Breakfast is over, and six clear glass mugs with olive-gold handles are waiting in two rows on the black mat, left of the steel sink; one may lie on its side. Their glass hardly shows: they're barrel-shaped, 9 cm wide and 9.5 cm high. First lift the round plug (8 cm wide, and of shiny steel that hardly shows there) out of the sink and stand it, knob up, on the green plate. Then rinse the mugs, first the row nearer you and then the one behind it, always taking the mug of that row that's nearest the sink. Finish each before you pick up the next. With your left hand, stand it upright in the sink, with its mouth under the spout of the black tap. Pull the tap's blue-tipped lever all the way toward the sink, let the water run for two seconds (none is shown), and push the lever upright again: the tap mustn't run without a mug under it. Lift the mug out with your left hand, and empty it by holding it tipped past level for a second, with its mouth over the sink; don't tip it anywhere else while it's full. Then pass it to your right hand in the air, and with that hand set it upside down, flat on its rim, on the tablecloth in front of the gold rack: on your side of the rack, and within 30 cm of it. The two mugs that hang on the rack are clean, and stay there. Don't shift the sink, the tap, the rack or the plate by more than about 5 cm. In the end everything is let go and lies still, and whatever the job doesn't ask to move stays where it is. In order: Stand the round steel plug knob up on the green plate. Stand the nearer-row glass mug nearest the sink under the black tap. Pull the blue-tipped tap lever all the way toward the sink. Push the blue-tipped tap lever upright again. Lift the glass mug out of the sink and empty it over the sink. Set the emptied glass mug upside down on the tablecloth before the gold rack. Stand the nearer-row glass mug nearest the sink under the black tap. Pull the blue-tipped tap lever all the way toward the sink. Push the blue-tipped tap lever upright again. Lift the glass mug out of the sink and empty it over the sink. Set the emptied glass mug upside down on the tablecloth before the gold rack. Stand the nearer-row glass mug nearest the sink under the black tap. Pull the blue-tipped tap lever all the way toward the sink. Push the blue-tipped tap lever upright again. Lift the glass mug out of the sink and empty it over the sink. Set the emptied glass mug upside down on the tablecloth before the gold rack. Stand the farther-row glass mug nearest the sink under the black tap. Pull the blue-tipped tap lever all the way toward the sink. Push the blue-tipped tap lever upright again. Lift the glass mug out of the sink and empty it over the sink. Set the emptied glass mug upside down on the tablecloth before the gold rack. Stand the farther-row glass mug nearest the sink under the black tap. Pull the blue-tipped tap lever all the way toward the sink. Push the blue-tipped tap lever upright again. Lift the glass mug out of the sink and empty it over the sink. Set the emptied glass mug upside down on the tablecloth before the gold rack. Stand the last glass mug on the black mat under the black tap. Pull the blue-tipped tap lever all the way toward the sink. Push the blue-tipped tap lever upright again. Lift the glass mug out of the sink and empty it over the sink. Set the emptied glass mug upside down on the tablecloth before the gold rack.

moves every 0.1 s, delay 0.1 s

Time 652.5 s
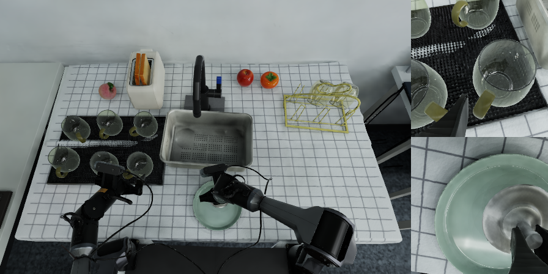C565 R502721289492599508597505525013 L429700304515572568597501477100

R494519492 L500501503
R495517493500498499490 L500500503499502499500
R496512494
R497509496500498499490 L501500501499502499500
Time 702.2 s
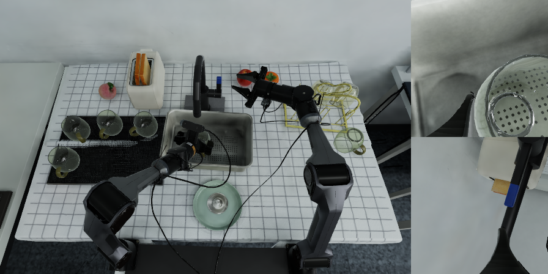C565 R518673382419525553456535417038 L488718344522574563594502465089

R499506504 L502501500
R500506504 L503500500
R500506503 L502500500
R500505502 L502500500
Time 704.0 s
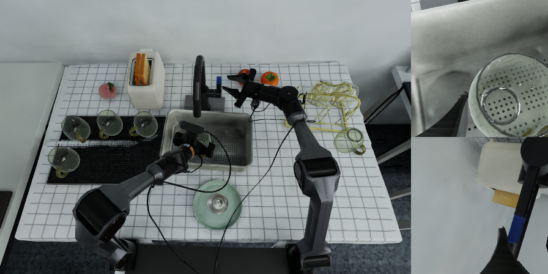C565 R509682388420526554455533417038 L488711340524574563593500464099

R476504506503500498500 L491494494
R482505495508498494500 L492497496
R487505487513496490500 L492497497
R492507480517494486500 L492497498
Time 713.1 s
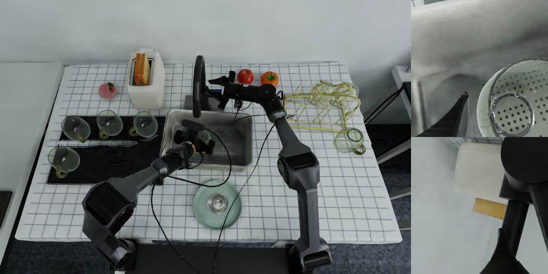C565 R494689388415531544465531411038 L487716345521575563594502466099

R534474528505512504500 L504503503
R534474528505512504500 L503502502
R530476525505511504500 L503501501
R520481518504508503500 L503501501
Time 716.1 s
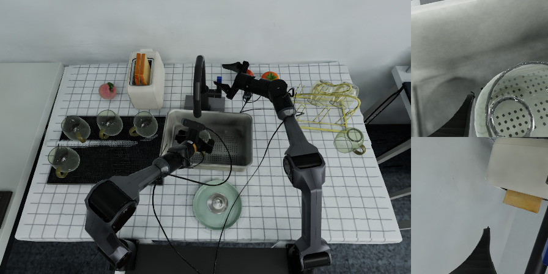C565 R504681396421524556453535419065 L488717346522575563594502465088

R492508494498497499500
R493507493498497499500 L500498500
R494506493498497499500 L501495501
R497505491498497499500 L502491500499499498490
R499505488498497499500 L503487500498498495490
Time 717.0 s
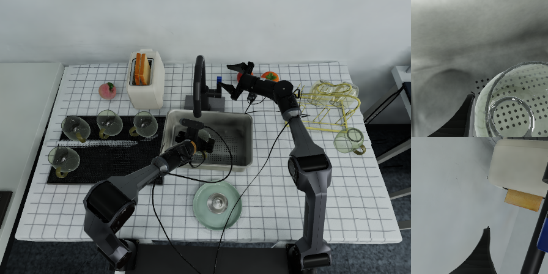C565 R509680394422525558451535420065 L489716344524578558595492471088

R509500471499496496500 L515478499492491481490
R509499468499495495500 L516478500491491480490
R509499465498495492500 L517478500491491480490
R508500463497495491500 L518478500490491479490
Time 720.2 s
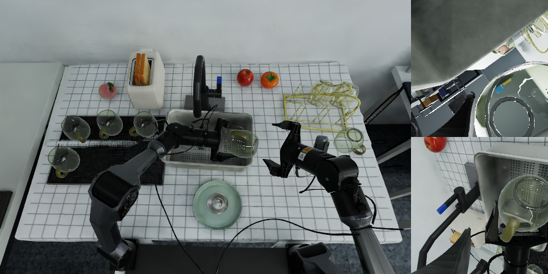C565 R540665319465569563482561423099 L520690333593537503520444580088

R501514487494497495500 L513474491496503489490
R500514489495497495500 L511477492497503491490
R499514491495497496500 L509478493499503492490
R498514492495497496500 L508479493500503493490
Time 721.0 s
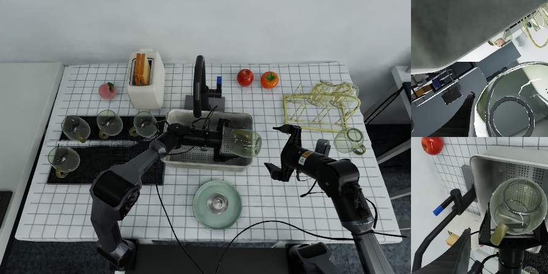C565 R540666317466571562484561422099 L522687332595531501516447583088

R499508497497499498500 L504487496501502497490
R499506499 L502491498
R500504501 L500493499
R500502501 L499496500
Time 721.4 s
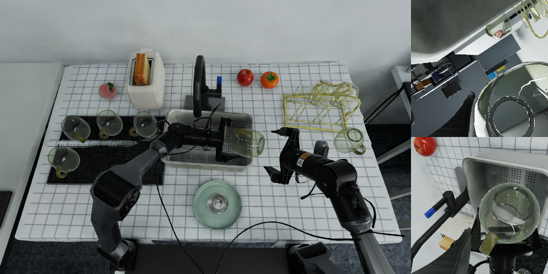C565 R540668315467573560487559420099 L523684331596528499516447583088

hold
hold
hold
hold
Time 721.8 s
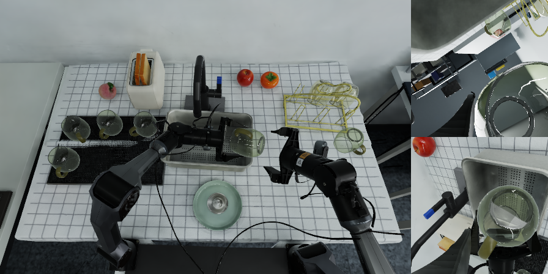C565 R540668315467574559487558420099 L523683331596527499516446583088

hold
R498503503
R496506505
R491513511499499501500
R488517517
R490513515
R489512513500499501500
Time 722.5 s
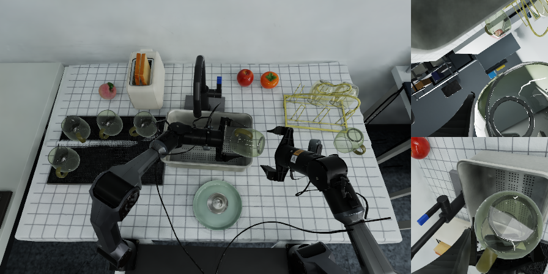C565 R538674319467575557487556418099 L523683331596528499516446583088

R490510512
R490510511
R491508509
R493506508
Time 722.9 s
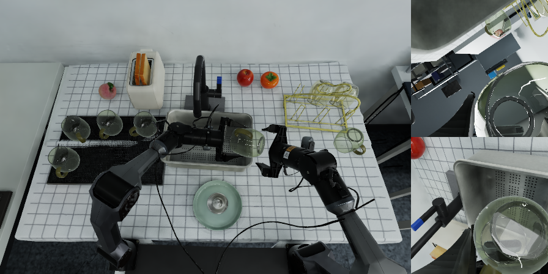C565 R536678322467576556488555417099 L523683331596528499516446583088

R494504508
R494504507
R494504507
R495503506
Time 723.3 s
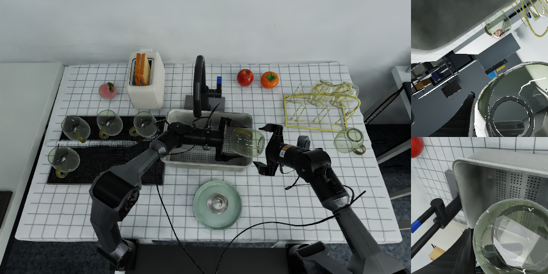C565 R534681324467576556488555417099 L523683331596528499516446583088

R496502505
R496502505
R496501504
R497499503
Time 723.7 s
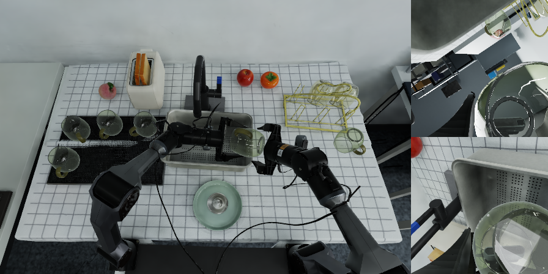C565 R534682325467576556488555417099 L523683331596528499516446583088

R498498502501500502460
R498498502501500502460
R498498501501499501460
R498499500500499501460
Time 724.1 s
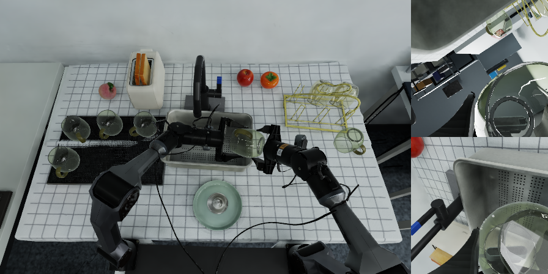C565 R533682326467576556488556418084 L523684330596528498517446583088

R498499500500499501460
R498499500501499501460
R498499500
hold
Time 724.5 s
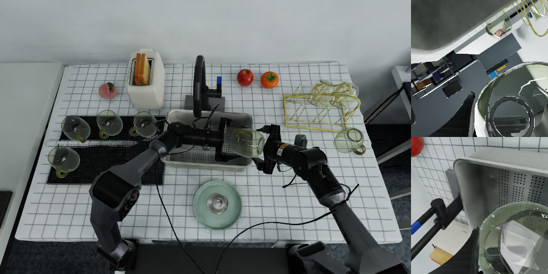C565 R533682326466575556488556418084 L523684331596528499517446583088

hold
hold
L501500500500499499514
L501500500500499499513
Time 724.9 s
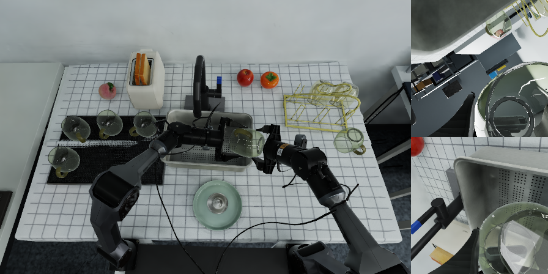C565 R533682326466575557488556418084 L523684331596528499517446582088

L501500500500499500511
L501504499
L500504499
L500504499
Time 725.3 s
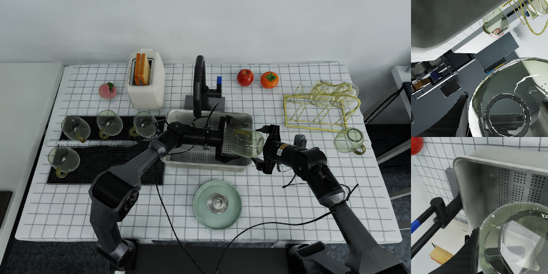C565 R533683326466575556488556418084 L523682331596527500515446582099

L500504499
R503497499 L497504499
R506495498 L494504499
R514494497501499498490 L486501495500500502500
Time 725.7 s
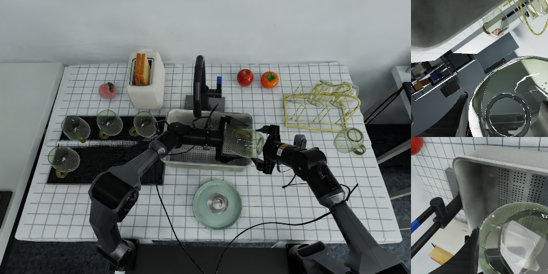C565 R533683326465575556488556418084 L523682331596527500515446582099

R522493496503497496490 L479498492502499503500
R529492497505494492490 L471497485504498505500
R532492498507491490490 L464500480506497508500
R527492499507492491490 L469505483506497509500
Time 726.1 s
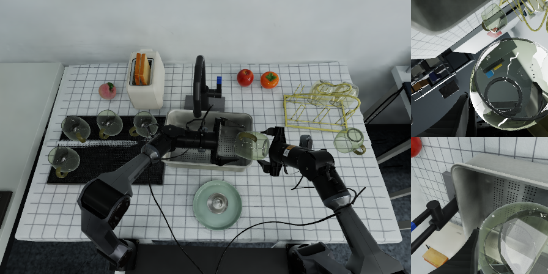C565 R538683324466577554495556418084 L517678326596527502514444582100

R525493502507492491490 L468511482507497511500
R524494504508492491490 L466515479508497512500
R525495505508491490490 L462516477510497513500
R526497507509490489490 L459518480510497514500
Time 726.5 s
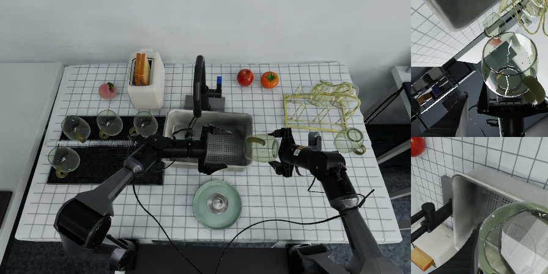C565 R545684323469578554511559420084 L507676319594534509515439578100

R526499508509490489490 L457520483510498515500
R525500508508490488490 L456522485510498515500
R525501510508490488490 L454524490510498516500
R525502512508490488490 L453525494509499517500
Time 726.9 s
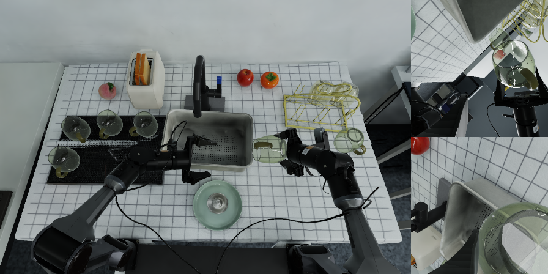C565 R552685324471579555529562427084 L495677312589542516519432571100

R526504512508490488490 L452525496509499518500
R526505513508490489490 L452524497507500518500
R526505514508490489490 L452524497506501518500
R526505515508490488490 L453524497505502518500
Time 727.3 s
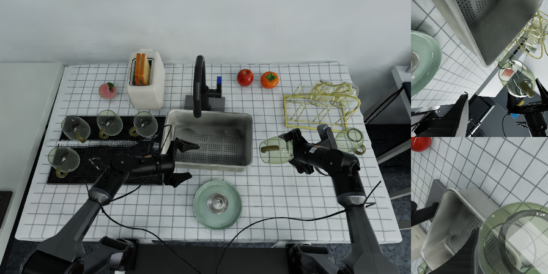C565 R559689325473579555546560435084 L480680312581553525527428563100

R519502512507494492490 L466521497503502514500
R520502512507495492490 L466520496502503514500
R521503513507494491490 L461520496502502515500
R525505514508492489490 L454521497503502518500
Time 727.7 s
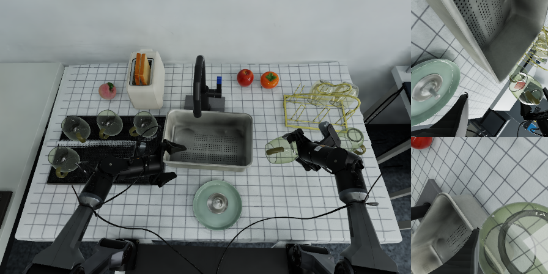C565 R564692327475579556558558443084 L470683312574561529536428559100

R520502512506495491490 L465519496501502514500
R521502511506494491490 L464518496501502514500
R522503512507493490490 L460518495502502515500
R526505513508491488490 L453519495503502518500
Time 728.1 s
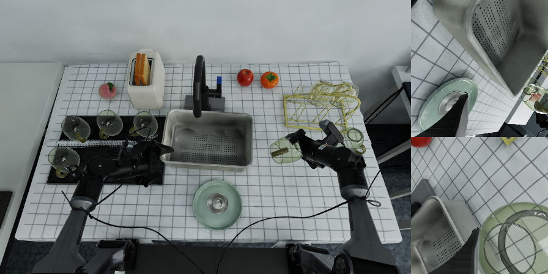C565 R568694329477579556569554452084 L459685313565568533545430555100

R520502511506495491490 L466517495501502514500
R521502511506495491490 L465517494500502514500
R523503512507494490490 L460517494501502515500
R526506513508491488490 L453517494502501517500
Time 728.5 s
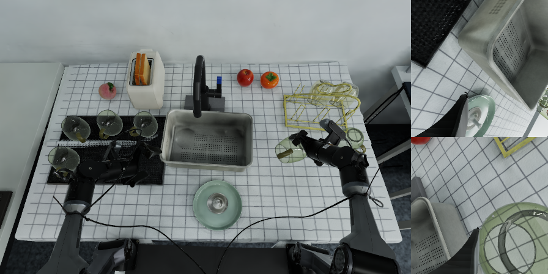C565 R573697331479579557578549462084 L448687313555574538554434552100

R527507513507491487490 L451517494502501518500
R527506513507491487490 L450517493501501518500
R527506513507491487490 L450517493501502518500
R527506512507491487490 L450516493501502518500
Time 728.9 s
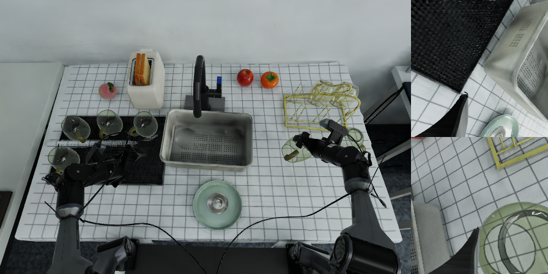C565 R579701334481579559588540475084 L433689313541580544564440548100

R526507512507491487490 L451515494501502518500
R526507511507492488490 L450514494501501518500
R520503509505495491490 L464513495499501513500
R520503508505495491490 L462512496499501513500
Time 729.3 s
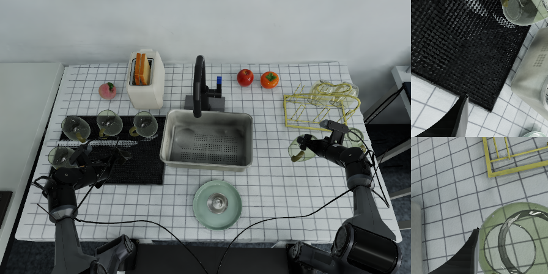C565 R585705336483578561595530488084 L420691312528583548574449545100

R520504509505495490490 L458513496500500515500
R523507510506493488490 L450513497500500517500
R519504508505496491490 L461513497499500513500
R518505507504495491490 L461513496499500513500
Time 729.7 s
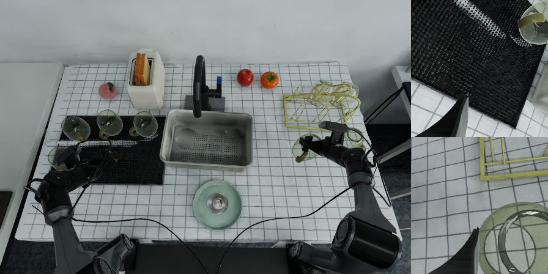C565 R589709338485577562598521498084 L409692312516584552580458543100

R518506507504495491490 L457513496499500514500
R520509507504493489490 L450514496500500516500
R517505506504496492490 L462513496498500511500
R515506505503497493490 L462513497499500512500
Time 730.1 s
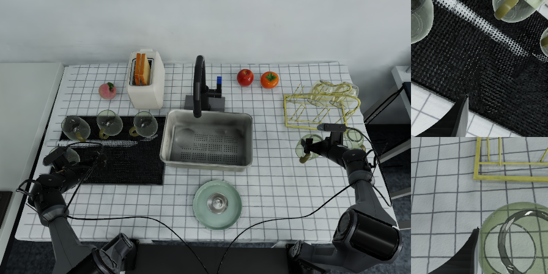C565 R592713340486577563599512507084 L398693313504583556585468542100

R514508505503497493490 L459513498500500513500
R515511505503496492490 L451512499500500515500
R513506504502498494490 L464512497499500510500
R512504503502499495490 L464513498499500511500
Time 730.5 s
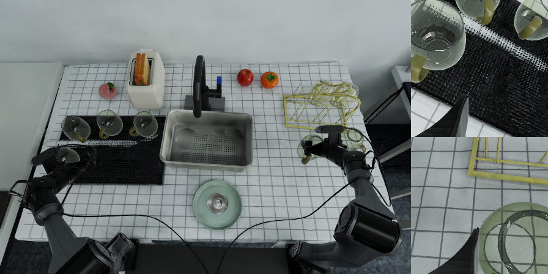C565 R594717341488577563599505513083 L386695313492581559588478541100

R511503502502500496490 L462512500499499512500
R510505502502499496490 L459513501499499512500
R509505501 L466513499499499510500
R508505500 L470512499498499508500
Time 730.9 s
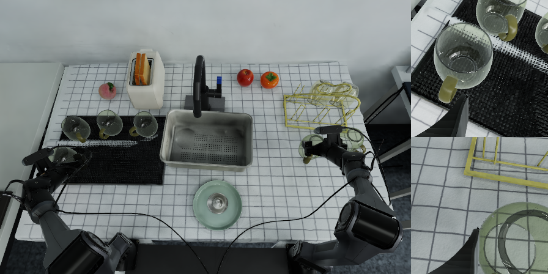C565 R595718342489576565599501516083 L377697315483577561590488541100

R507505498 L474511499498499507500
R507506497 L476512499497499506500
R507506497 L479510498497499506500
R507506497 L481510498497500505500
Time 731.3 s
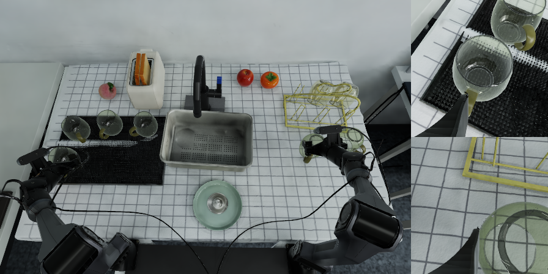C565 R595718342490575565599499516083 L371698316477575562591494542100

R506507497 L483510497497500504500
R506507496 L484510497497499504500
R506507496 L484510498497499503500
R506507496 L484511498497499503500
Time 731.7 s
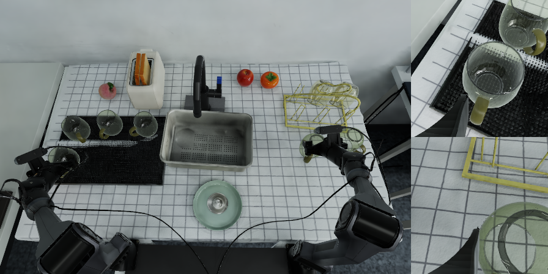C565 R596718342490575566599499516083 L367699317473574562591498542100

R505507496 L488511497497500502500
R503506496 L490510496497500502500
R502506497 L493509496497500501500
R501505497 L493510496497499500500
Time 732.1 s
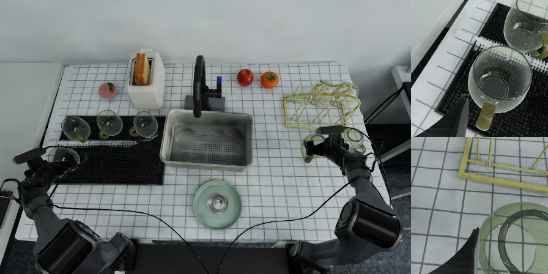C565 R597718342491575566599499515083 L365699317472573562591500542100

R500505497 L494510495497499500500
R500505498 L494510495497499500500
R500505498 L495508496497500500500
R500505498 L498506497
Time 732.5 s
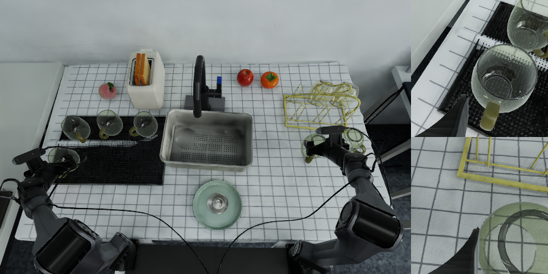C565 R597718342491575566599499514083 L364700317471574561590500543100

R499504498 L499503498
R499505498
R499504498
R499504498
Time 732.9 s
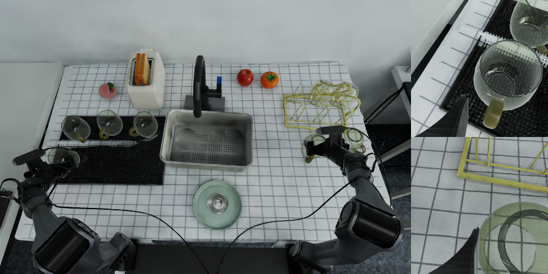C565 R597718342491575566599499514083 L364701316471575560590501543100

R499504498
R499504498
R499504498
R499504498
R499504498
R499504498
R499504498498500500517
R499504498498500500517
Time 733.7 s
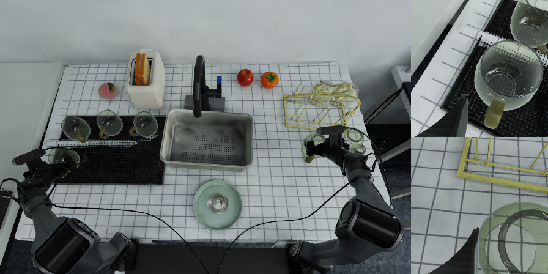C565 R597718342491575566599499515085 L363701316471575560591501542100

R499504498498500501513
R500492503
R501486507504500499500
R501486507504500498500
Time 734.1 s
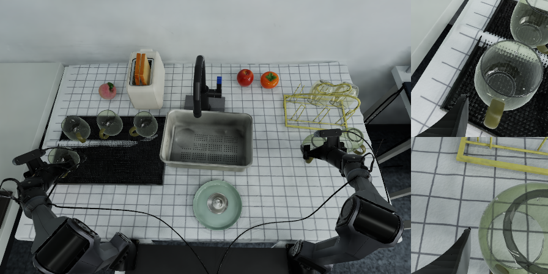C565 R597723340490578561599502514099 L363701316471575560591501542100

R501486506504500499500 L499504504
R500487504503500499500 L497507507
R499485501 L492515514501499500500
R499483498 L488520521
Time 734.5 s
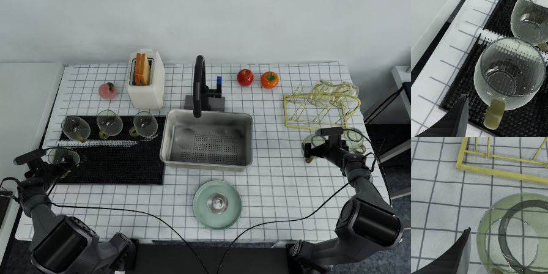C565 R597720341491576564599500514099 L363703317472575559591500542100

R498476495501499501500 L487522524501497502500
R496470493501498503500 L486522523501497502500
R496465492500500505500 L488519520501498502500
R495463491498502507500 L489516517
